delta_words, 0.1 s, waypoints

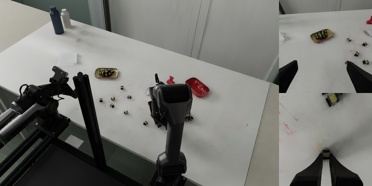R 96 911 670, 8 100 4, 45 0 -89, 13. L -311 802 821, 47 49 73, 82 6 -57, 100. Camera 925, 0 72 69, 100 0 0

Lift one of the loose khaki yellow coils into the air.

R left 1 up 5 tipaway 0 close 7
